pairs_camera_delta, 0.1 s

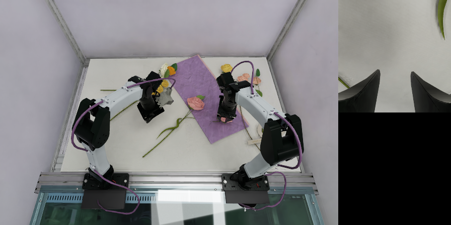R 253 31 954, 8 32 94, -97 -20 15, 21. L -108 23 979, 15 45 88, 45 76 -46, 43. Camera 950, -2 -49 -87

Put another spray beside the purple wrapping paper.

R: position x=+31 y=-1 z=+8 rotation rx=-1.3 ry=-5.0 rz=-6.2 grip=+1 | L: position x=+14 y=+7 z=-13 rotation rx=+3.0 ry=-2.2 rz=-3.8 grip=+1
